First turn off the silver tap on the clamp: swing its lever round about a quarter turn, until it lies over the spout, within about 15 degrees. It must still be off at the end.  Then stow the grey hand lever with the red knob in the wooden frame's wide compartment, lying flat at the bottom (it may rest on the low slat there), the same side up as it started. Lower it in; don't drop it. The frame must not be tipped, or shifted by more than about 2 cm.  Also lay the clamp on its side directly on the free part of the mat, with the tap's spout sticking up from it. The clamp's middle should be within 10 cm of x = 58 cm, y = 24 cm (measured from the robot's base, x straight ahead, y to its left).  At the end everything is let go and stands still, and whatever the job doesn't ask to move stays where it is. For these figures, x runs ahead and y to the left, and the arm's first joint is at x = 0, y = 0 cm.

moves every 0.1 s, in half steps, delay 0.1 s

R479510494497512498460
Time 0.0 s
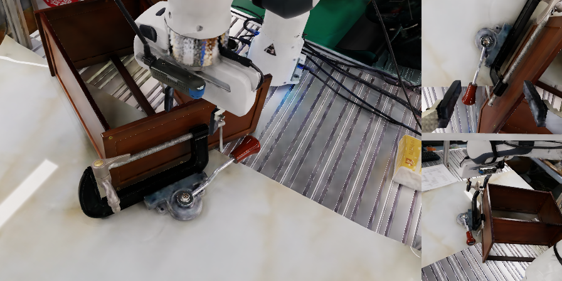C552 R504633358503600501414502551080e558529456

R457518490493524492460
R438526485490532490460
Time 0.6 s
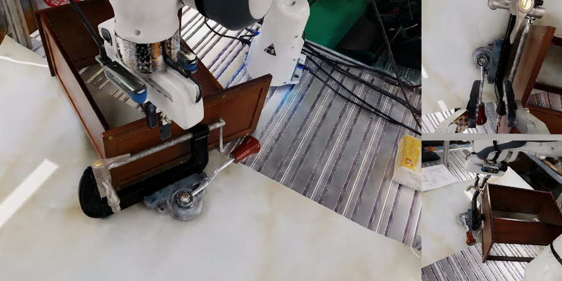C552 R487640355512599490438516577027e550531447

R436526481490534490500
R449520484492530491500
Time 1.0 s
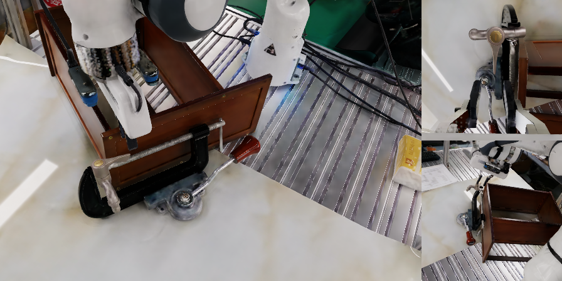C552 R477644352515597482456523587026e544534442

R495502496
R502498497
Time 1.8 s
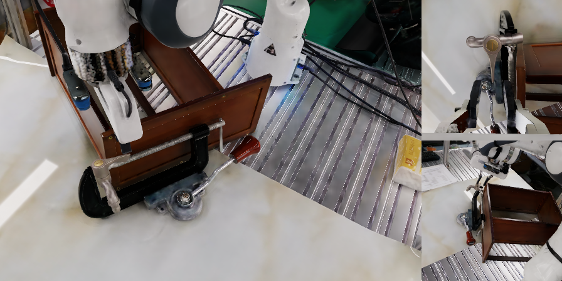C552 R476649351512598487456517588026e542536438

R504548485515506509500
R503518487502526497484
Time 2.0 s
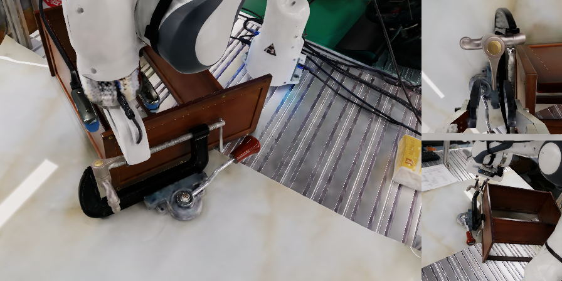C552 R477655350508599492457510590026e542537435

R504500485491546488484
R503490480488552483491
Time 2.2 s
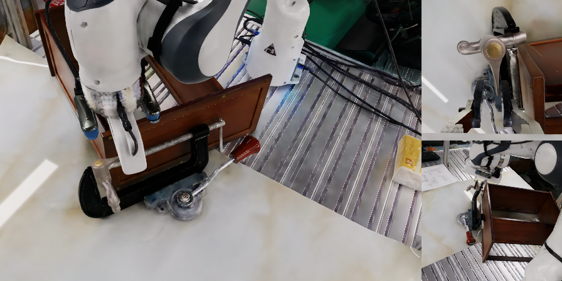C552 R477655349509599490468512594015e541538434

R504494478489552484500
R504494475497552485500
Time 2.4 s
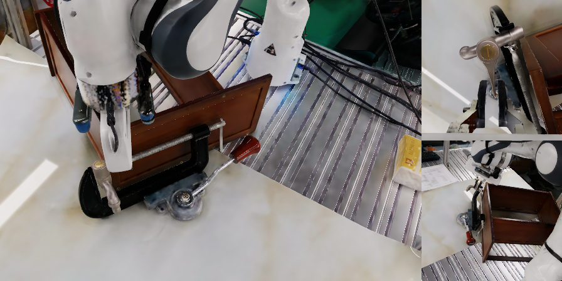C552 R478654346513598483494518598010e541538434

R502496474501552486500
R498496473507552488500
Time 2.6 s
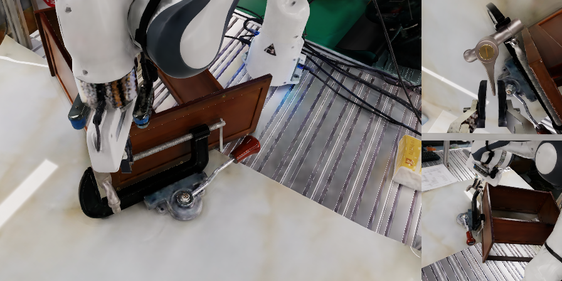C552 R478654344515597480514517597010e541538434

R495496474506552489500
R493496477509552489500
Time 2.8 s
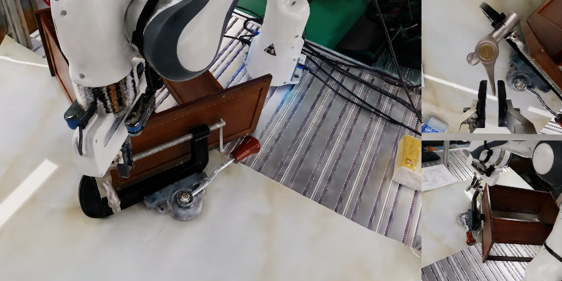C552 R477653341515597480534514593010e540539432

R490498477509554489500
R487498477509554489500
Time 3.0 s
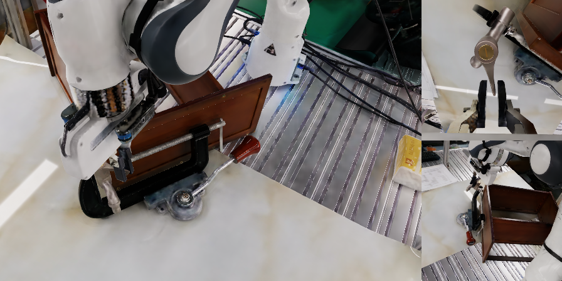C552 R477653340515597480548511587010e540540431

R486498476507552490500
R485498481507552488500
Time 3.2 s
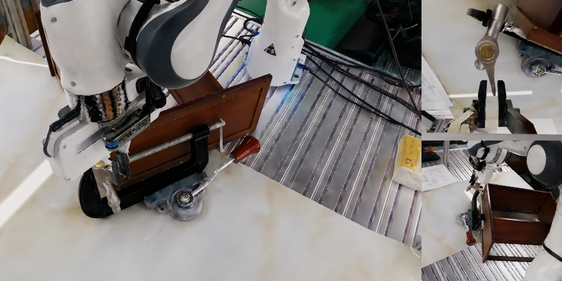C552 R475653337514597480568505573010e540541428

R482498481507554488500
R484500485507544490500
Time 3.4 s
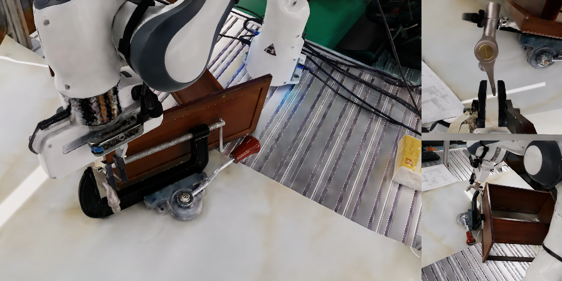C552 R473653336515597480582500557010e539542427

R487500487506534492500
R493500492504518495500
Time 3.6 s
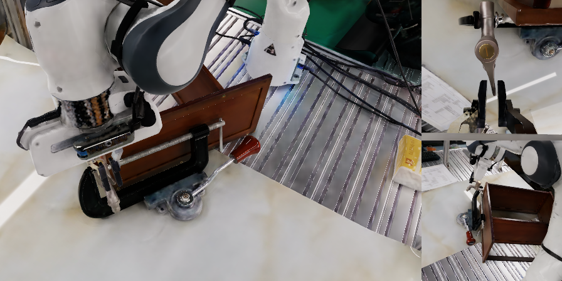C552 R472653334515597480589496546010e538543425

R495500496
hold
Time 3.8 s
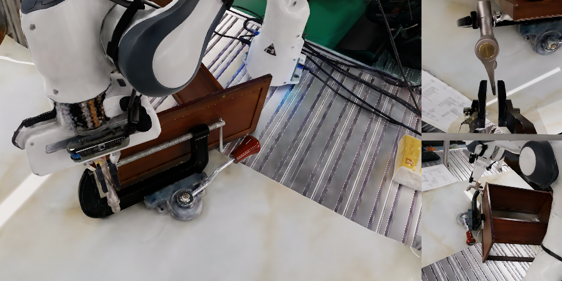C552 R472653334515597480590495544010e538544425

hold
hold
R504474495500498500520
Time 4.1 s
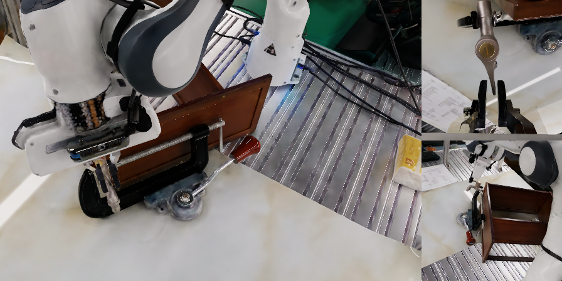C552 R472653334515597480590495544010e538544425

R509450492499496502520
R527454501504470505511
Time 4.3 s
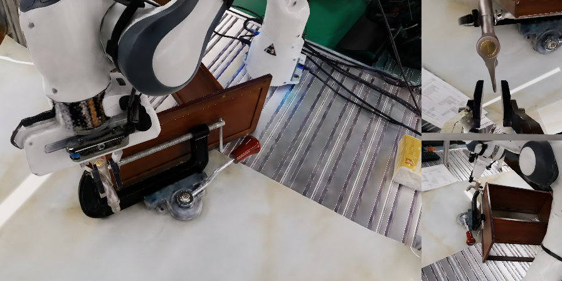C552 R472648333515597480589496546029e539543426

R542480517508446509500
R554506524511428511500
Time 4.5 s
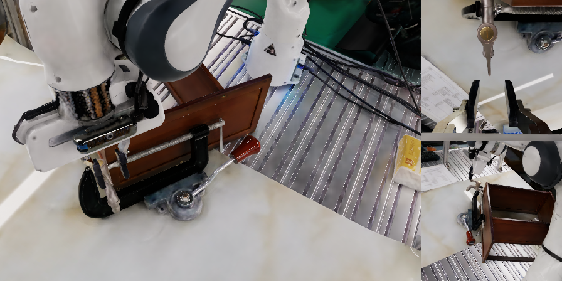C552 R475645334515598484582497558030e540542427

R560506526510418513500
R567504531512414514500
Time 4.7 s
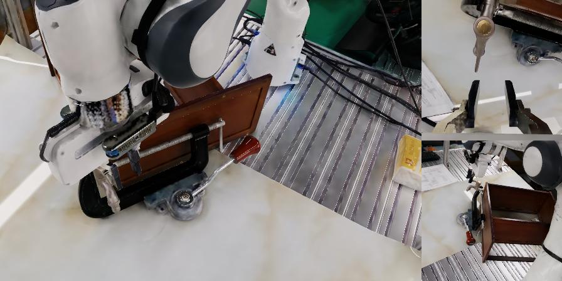C552 R483646336514599494555498583030e543540428

R564508532512414514500
R566518536513414513500
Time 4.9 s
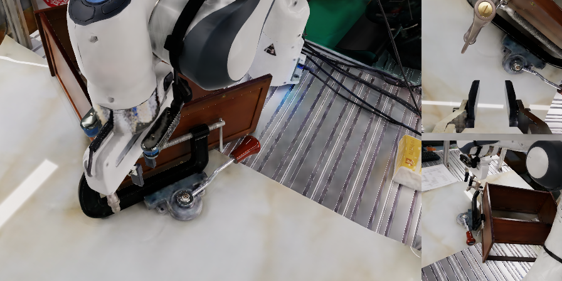C552 R490647339509600502525496597030e545539430

R566524536511414511500
R569538541514414508500
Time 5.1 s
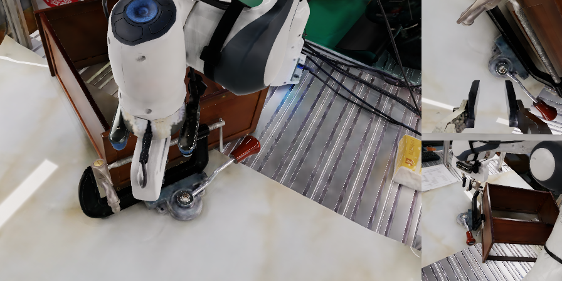C552 R495649342505600508501492600030e547537431

R570550544515416507500
R566564546519424505500
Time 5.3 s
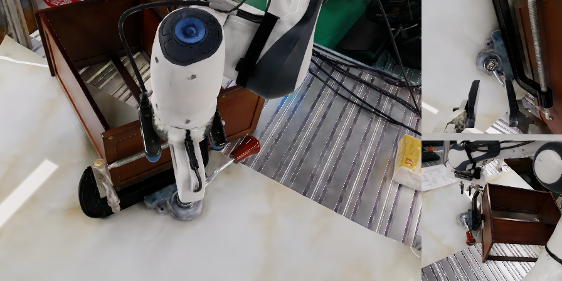C552 R504655347498599516462485591030e550536433

R564568544519432502500
R561570545519436502500
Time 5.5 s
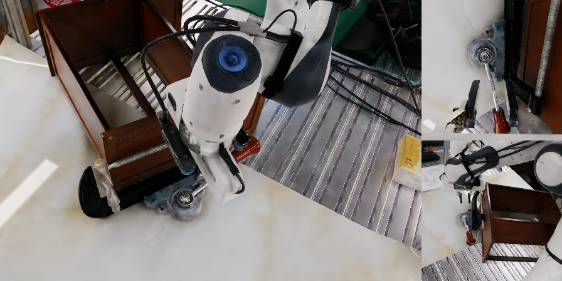C552 R510660351494598521445479581030e552536433

R558570540517438501500
R544556531514452501500
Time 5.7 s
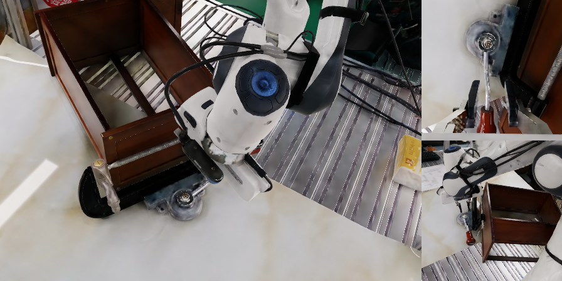C552 R518669357487596526424473559030e553537431

R531538522510466500500
R511514509504484501500
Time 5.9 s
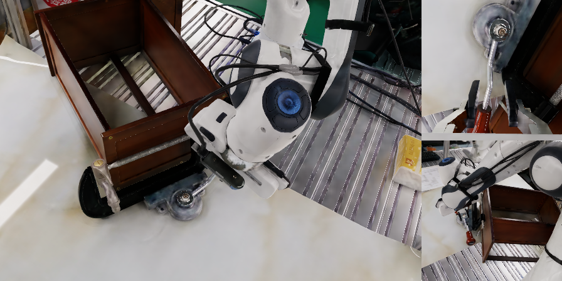C552 R521673359484595528418471550030e554537430

R505504504
hold
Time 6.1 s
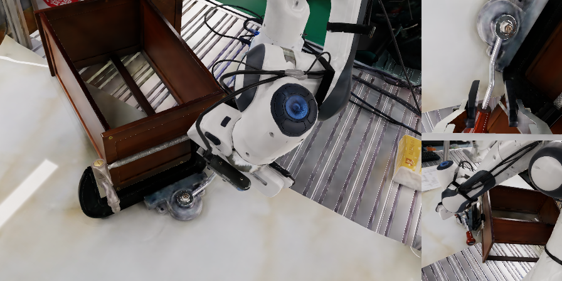C552 R522674359483594529416471546030e554537429

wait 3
R496518505
R494536511
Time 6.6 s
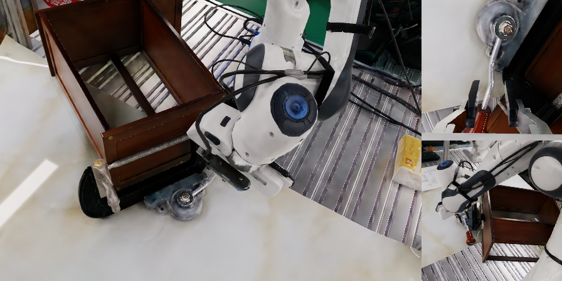C552 R521675360482594529416470546030e554538429

R492550514
R490548513
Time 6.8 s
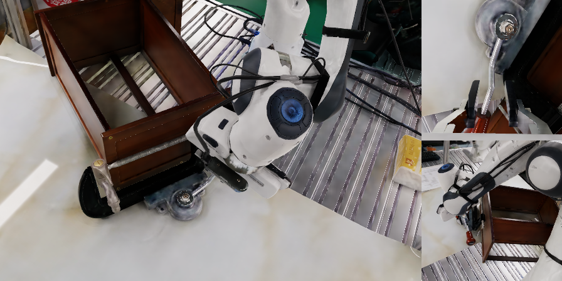C552 R521680361483594529416471546030e553539427

R491540511
R491538511
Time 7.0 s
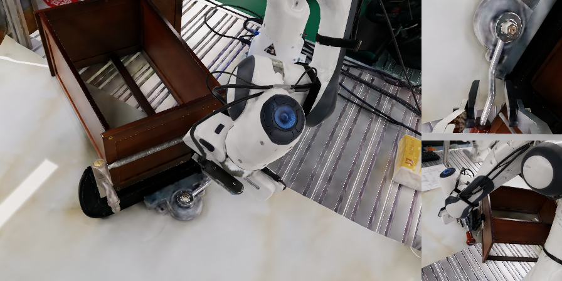C552 R520684363483594529416470546030e552540425

R495522506498498499470
R497506500498498499470
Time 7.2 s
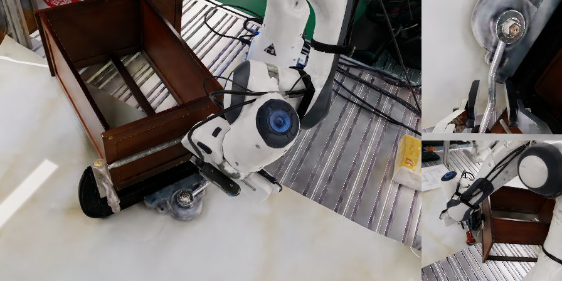C552 R519688363483594528416471546016e551541423

R500496500500500500484
R501496498500500500493
